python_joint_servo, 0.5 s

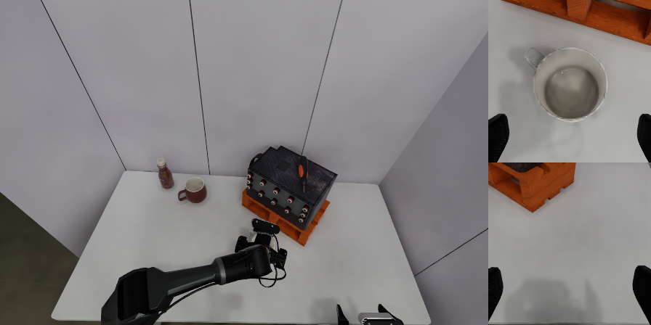R joints -1 0 -28 -2 65 -6, 103 -307 178, 85 -1 -53, 5 -99 9, 100. L joints -66 105 -90 30 63 -63, 264 -51 141, 50 -12 -86, -25 -97 -1, 100. Camera -66 8 901, 68 2 -74, 6 -100 3
right.servo_j([-0.010, -0.004, -0.492, -0.039, 1.128, -0.099])
right.gripper.move(0.100)
left.servo_j([-1.153, 1.834, -1.571, 0.527, 1.101, -1.107])
left.gripper.move(0.100)

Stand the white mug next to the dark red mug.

left.servo_j([-1.112, 1.891, -1.560, 0.542, 1.031, -1.115])
